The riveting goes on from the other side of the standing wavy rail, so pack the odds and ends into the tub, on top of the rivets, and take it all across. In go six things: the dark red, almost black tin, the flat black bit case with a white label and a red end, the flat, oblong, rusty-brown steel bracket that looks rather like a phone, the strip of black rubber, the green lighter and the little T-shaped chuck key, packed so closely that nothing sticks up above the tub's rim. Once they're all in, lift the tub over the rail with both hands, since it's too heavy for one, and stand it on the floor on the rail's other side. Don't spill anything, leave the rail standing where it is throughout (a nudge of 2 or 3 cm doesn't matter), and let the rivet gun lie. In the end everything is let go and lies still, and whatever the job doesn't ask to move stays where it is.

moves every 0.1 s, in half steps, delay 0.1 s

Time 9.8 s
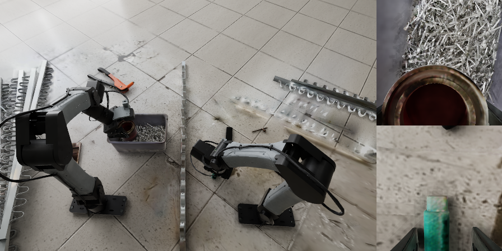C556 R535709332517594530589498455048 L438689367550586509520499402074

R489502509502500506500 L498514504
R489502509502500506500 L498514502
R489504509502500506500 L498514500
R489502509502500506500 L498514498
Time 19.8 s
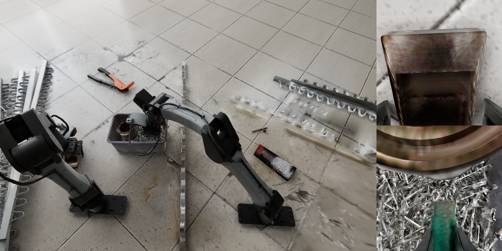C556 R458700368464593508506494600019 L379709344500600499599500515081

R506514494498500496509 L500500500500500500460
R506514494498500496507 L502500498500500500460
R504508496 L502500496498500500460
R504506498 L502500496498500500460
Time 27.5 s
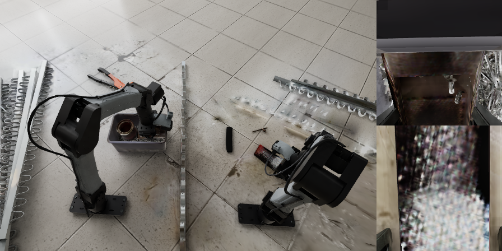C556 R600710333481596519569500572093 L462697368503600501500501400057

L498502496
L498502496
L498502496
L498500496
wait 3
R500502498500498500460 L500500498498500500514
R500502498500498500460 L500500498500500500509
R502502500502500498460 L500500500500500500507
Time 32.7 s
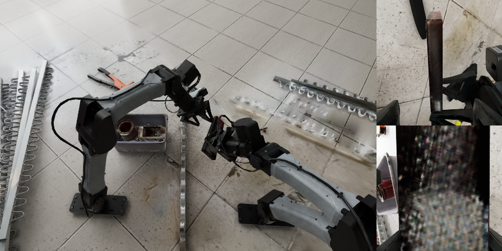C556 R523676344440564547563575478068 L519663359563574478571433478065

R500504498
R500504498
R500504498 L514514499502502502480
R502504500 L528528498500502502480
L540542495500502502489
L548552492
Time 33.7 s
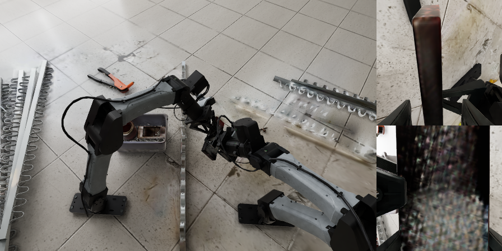C556 R523677344440565547563574478068 L526672355562575475571433477045

L509508513502494502500
L505504512502494502500
L505504512
L505504512
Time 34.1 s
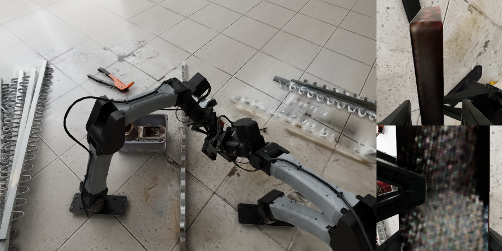C556 R523677344440565547563574478068 L527673355562574476571433478045

L503504508
L502502506
L502498504
hold
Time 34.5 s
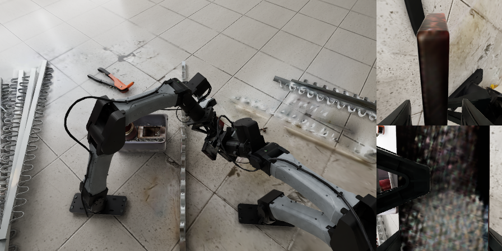C556 R524677344440565547563574478068 L527674356562575477572434478045

L502496500
L502496500
L502496500
L502496500
L502496500
L502496500
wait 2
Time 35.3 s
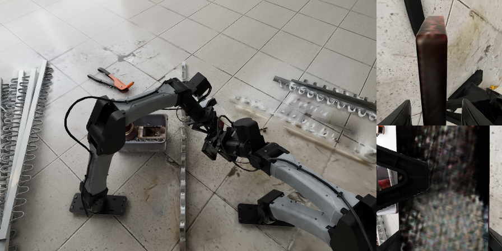C556 R524677344440565547563574478068 L528674356562575478572434478045

hold
hold
L500502498500502500460
L500502498500502500460
L500500498500502500477
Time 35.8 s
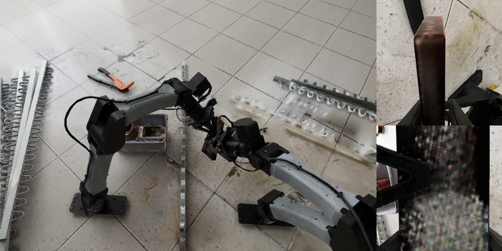C556 R523677344440565547563574478068 L528674356562575478572434478019

L500500498498500500486
L500500498498500500486
L500500498498500500486
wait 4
R500500498500500500517
R500500500500500500517
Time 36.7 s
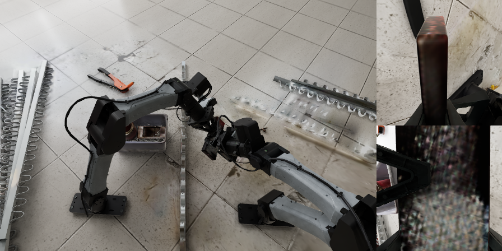C556 R524677344440565547563574478068 L528674356562575478572434478015

R500500500500500500515
L500496498
L500490500
L502490500
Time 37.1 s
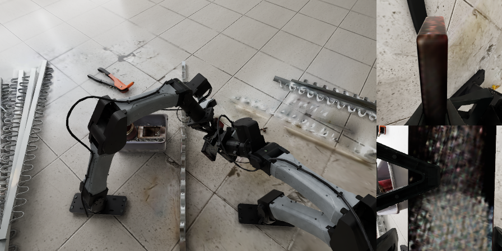C556 R523676344440564547563575478083 L528675356561576477573435479015

L502490500
L502490500
R519490482496500498500 L500490500
R537476467494502496500 L500490500
R563480483489512489500 L500490500
R577494506484524479500 L502490500
R600534540469540464500 L478474502508510501490
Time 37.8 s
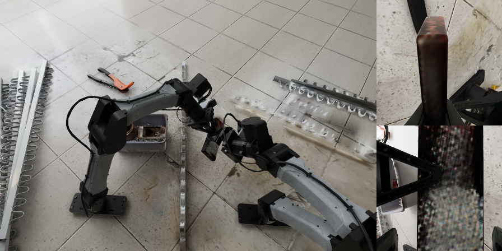C556 R529671343442564550562575476083 L528675356561576477573435479015

R617558559458552453500 L456460504514518505490
R636572573452564446500 L419432511529536510490
R642570575451568444500 L387414515541552513490
R648562572453570442500 L355412516556566522490
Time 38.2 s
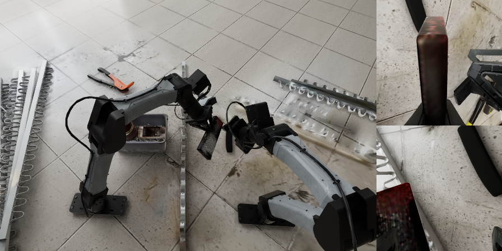C556 R545677355470583547565554447083 L524669356558578476571437467015

R650556572455572441500 L334422507565578529490
R648556568453572442500 L320452488569588541490
R647556560453572444500 L314476481570594549490
R624546544460564451500 L310496477573596556490
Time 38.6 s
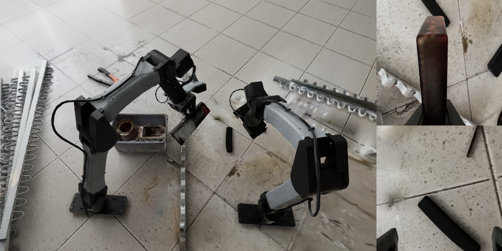C556 R564686373506594533552525418083 L504655360546588486556459428015

R603536528467554459500 L308508477573596560490
R568522497476536472500 L328522482565586557490
R544512478480522480500 L351526492558578552490
R531508463483514485500 L396546504541558539490
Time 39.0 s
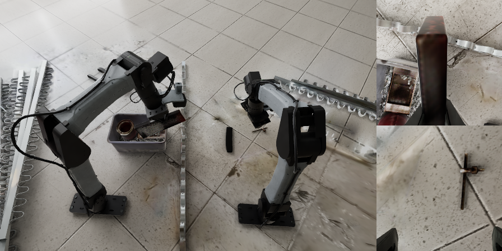C556 R577691383526595519535509407083 L479654353524597502523497403015

R524508468485510489500 L431564512528540530490
R520508472487508491500 L461556519518522521490
R520510474487508491500 L478536522511512515490
R516510479489506493500 L486512523511506509490
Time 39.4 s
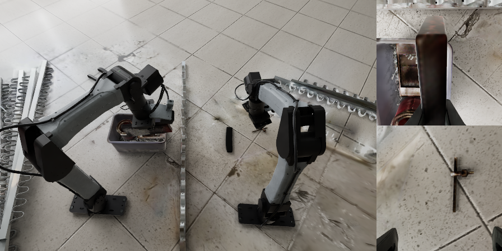C556 R578691381529595515532505405083 L469661352514599510503509400015

R511508485492504495500 L485508517509502507490
R505504492 L481508514505500510490
R502502496 L479510510503500510490
L480508506503500510490
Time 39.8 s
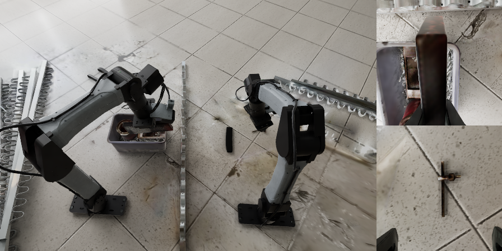C556 R580692378532594510530500405083 L469661354515598513501513401015

L486508501501500508490
L494506498
L498502498
L500502496
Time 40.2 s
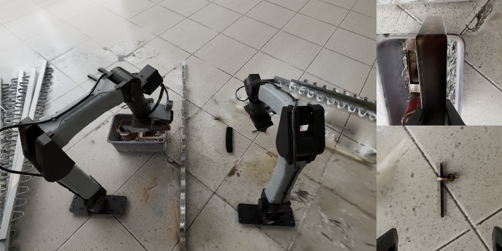C556 R580692378532594510530500405083 L467662355511598514501514401015

L500502496
L500502496
L500502496
L500502496
hold
R509528509502500500460 L476516496490500505490
R517558515506500500460 L451528494485500511490
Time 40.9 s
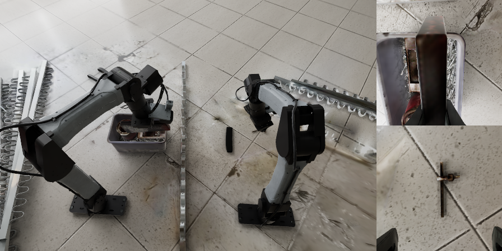C556 R580692379532594511530501404074 L467662354511598514500514401015

R527586514504500500467 L435546495481498514490
R533602511500498500487 L433556495479500516490
R527584516502498500493 L460566497485502509490
R519564515504496500500 L484570501492504505490
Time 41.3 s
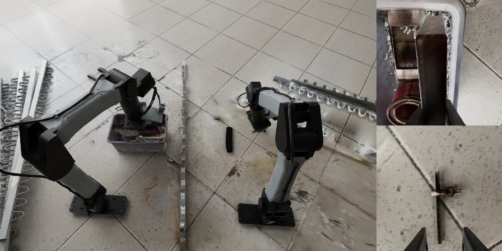C556 R585704379533594508528499404032 L457669354503600505503505400015

R507534511504496502500 L501574508
R503516510504496502500 L509572515
R500508506 L512566523504502496490
R500508500 L510564523
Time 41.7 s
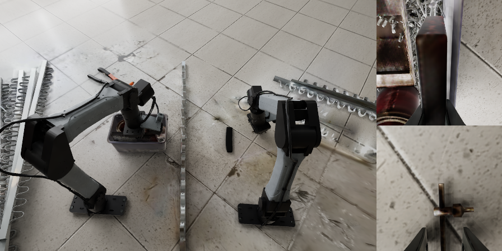C556 R587709380533594510528501404032 L455680352501600501501501400015

R498508498 L510558521
R498508496 L507552517500502498490
R498508494 L507534515
R498508494 L505520512
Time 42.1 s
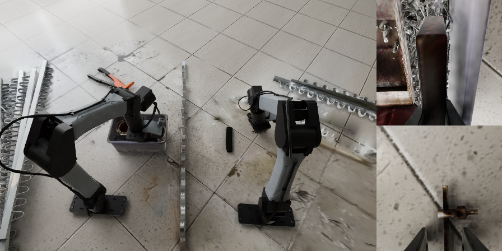C556 R587709381533594511529502404032 L455688353501600502501502400015

R498508494 L505512510
R498508494 L502508506
R498508494 L502510504
R498508494 L500510502
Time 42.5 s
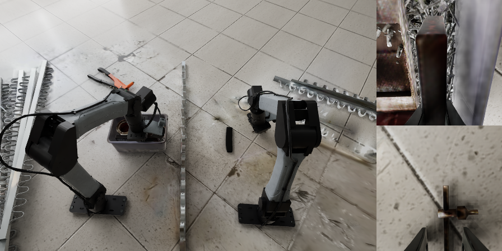C556 R587709381533594511529502404032 L456689355502600503500503400015

R498508494 L502508500
R498508494 L502506500
R498508494 L502506500
R498508494 L502506500
R498508494 L502506500
R498508494 L502506500
R498508494 L502506500
R498508494 L502506500
R498508494 L502506500
R498508494 L502506500
R498508494 L502506500
R498508494498500502468 L502506500500500500514
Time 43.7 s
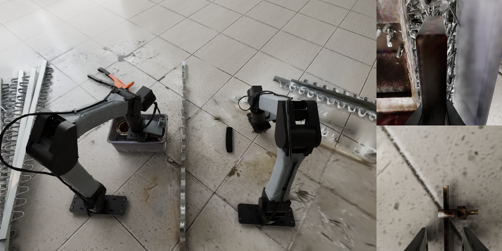C556 R587709381533594511529501404032 L455690355502600502500502400015

R498508494498500502468 L502506500500500500507
R496508496498500502488 L502504500500500500505
R496506496 L500496498
R496506496 L500490498
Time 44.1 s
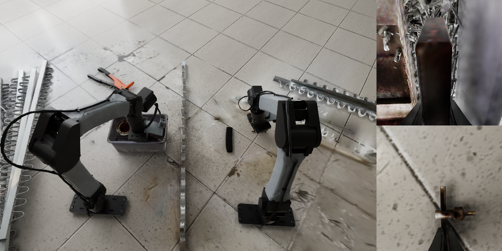C556 R587709381533594511529501404004 L456692355501600501500501400022

R496506496 L500490498
R496508496 L500490498
R496506496 L500490498
R496506496 L500490500
R496506496 L498468496500498500500
R496506496 L496444494
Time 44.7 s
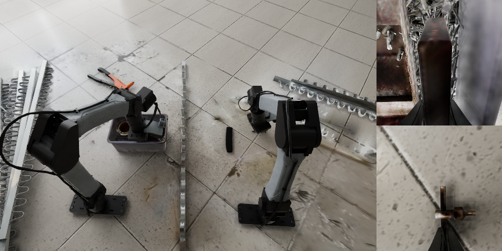C556 R587709381533594511529501404004 L456691355502600502500502400022

R496490496498496502496 L498426494498490498500
R494474494498494502496 L502416498500478494500
R490462497498468502496 L494416496501446486500
R484452497498444500496 L484418495502416478500
